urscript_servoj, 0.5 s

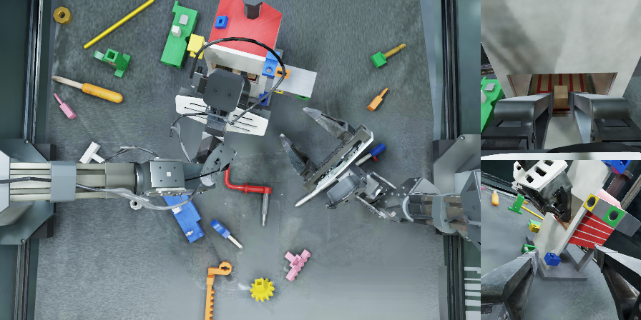R joints 9 32 58 -132 96 149, 109 -96 104, 64 77 10, 63 -59 51, 59. L joints 2 26 16 83 61 -126, 206 10 113, 88 -25 -40, -28 -96 -1, 13. Camera 2 -2 719, 8 1 -100, -1 -100 -1
servoj([0.1577, 0.5610, 1.0135, -2.2962, 1.6702, 2.5944]) # right
rq_move(5) # right
servoj([0.0287, 0.4568, 0.2846, 1.4557, 1.0674, -2.1940]) # left
rq_move(198) # left

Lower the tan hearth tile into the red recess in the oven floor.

rq_move(1) # right
servoj([0.0407, 0.4402, 0.2608, 1.3687, 1.0270, -2.1265]) # left
rq_move(255) # left
